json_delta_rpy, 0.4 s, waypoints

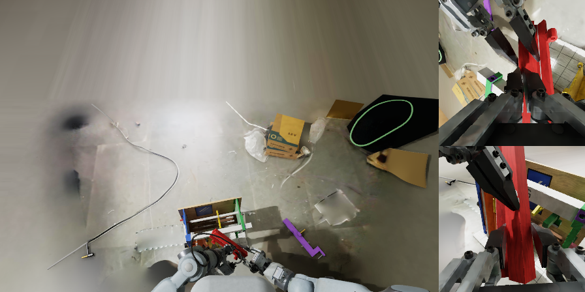R 300 -39 244, 55 75 -36, 83 -55 10, 30. L 299 -25 272, 37 -49 -79, -36 71 -61, 3. Camera 41 14 1564, 50 2 -87, 1 -100 -2

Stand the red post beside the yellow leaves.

{"right": {"position": {"x": 0.6, "y": 0.9, "z": 1.2}, "rotation": {"roll": 0.6, "pitch": 0.0, "yaw": -0.2}, "grip": 0.00}, "left": {"position": {"x": -3.1, "y": 6.0, "z": 8.0}, "rotation": {"roll": 0.5, "pitch": 0.3, "yaw": -0.2}, "grip": 0.28}}
